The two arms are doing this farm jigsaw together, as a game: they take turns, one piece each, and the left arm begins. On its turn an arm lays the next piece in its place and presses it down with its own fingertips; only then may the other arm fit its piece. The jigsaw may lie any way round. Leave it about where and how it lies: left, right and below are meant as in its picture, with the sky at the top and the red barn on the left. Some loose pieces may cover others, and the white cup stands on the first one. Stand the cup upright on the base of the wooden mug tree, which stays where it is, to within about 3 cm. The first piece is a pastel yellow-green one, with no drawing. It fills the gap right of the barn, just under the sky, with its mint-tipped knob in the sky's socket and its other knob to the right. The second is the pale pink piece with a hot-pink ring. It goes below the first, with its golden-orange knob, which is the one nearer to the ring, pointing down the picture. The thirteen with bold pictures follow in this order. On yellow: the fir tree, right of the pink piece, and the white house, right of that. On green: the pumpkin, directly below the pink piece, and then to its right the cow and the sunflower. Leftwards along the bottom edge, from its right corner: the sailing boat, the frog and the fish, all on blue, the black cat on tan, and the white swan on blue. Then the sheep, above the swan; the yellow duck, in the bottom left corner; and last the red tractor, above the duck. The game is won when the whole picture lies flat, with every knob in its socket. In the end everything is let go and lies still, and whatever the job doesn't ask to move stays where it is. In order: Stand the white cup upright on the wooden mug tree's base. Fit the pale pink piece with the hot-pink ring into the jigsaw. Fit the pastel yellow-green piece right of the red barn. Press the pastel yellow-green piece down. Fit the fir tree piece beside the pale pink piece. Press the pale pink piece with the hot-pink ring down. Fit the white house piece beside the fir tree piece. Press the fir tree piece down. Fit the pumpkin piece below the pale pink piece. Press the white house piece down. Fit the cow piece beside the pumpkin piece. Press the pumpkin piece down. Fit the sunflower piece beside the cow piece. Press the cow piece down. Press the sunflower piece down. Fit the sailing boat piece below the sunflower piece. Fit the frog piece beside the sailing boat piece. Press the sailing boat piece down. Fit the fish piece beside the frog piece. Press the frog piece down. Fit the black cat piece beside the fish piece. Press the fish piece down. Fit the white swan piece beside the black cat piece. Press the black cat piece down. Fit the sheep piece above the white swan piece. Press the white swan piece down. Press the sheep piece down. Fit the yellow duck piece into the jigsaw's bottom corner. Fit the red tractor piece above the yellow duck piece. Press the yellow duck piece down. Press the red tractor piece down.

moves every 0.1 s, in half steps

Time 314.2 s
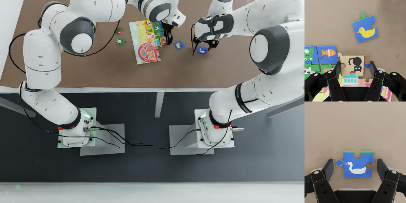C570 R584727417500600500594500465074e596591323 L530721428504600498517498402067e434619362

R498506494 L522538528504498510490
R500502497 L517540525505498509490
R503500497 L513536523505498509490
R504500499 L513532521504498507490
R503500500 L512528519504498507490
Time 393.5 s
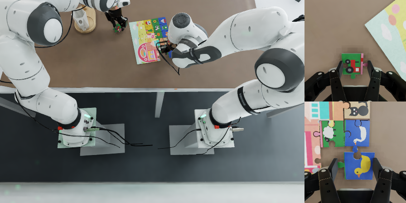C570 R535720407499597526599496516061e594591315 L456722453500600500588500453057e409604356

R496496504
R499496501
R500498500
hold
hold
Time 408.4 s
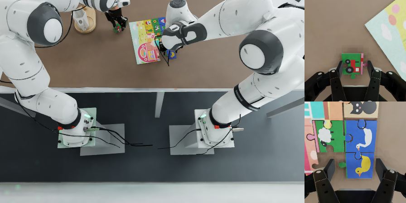C570 R534726409500600499598500518071e588593328 L456722453500600500588500453057e409604356

R514480501503498500460
R514488498503498500460
R516492497503500500469
R516496497503500500485
R516500497503500500493
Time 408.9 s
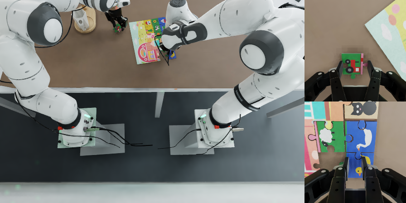C570 R534725409500600499598500518024e588593328 L456722453500600500588500453057e409604356

R516504497
R516506497
R516510497
R514512498
R514514501
R513516502
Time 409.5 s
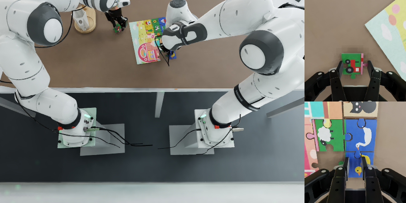C570 R534726409501600499598499518024e588593328 L456722453500600500588500453057e409604356

R514514498
R517514495
R519514491
R522514489
R522516486
R525516483
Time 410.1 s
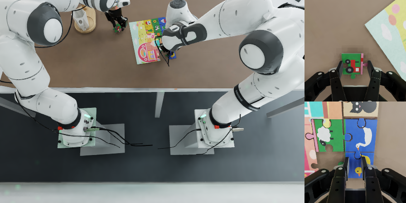C570 R534726409501600499598500518024e587593328 L456722453500600500588500453057e409604356

R525516483
R525516483
R525516483
R525516483
R525516483
R525516483
R525516483
R525516483
R525516483
R525516483
R525516483
R525516483
R525516483
R520500490 L504494496500506500490
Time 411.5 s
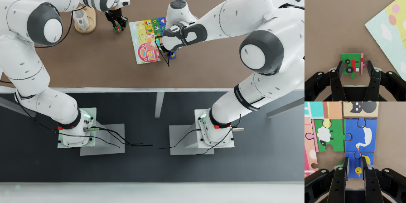C570 R534726409500600500598500518024e588593328 L456722453500600500588500453057e410604355

R516486497 L507488493500510500490
R514472501 L516486485499520501490
R513458502 L523482477499532501490
R524446509 L532482469499542501490
R535438512 L539482463499550501490
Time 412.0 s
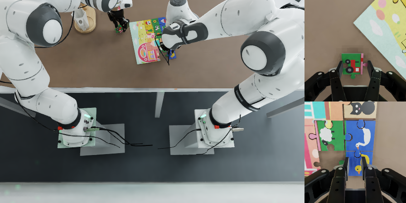C570 R534723409501600499598500518024e589592327 L460721450499600499581500441057e410604355

R556432518504500502516 L541486461499554501490
R572426522504498502516 L538488458499554501490
R568438517503498500515 L526492466499542501490
R571436517503498500519 L523492469499540501490
R573436519503500500516 L520492472500540500490
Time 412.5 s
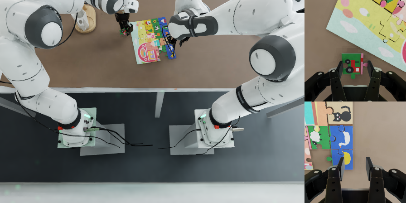C570 R544713414500600499598500518044e593591321 L467721444497600498562500421057e411604353

R577436520503500500516 L522492470500540500490
R582432524503500500523 L523492466501540501490
R585430524503498500516 L525492465500542503490
R582432524503498500515 L526492466500542503490
R581432522503498500519 L526492466499544501490
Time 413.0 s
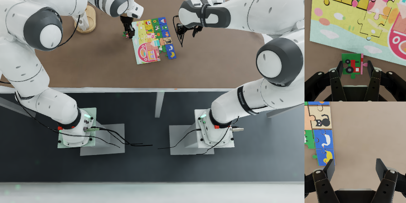C570 R557702419500600499598500518071e598591317 L472721439495600498542500409057e412603352

R581432522503498500516 L526492466500544500490
R571440517503498500516 L523492469500540500490
R571440517503500500507 L526492466501544501490
R571440517 L531492462501550501490
R568444517 L537492457501556501490
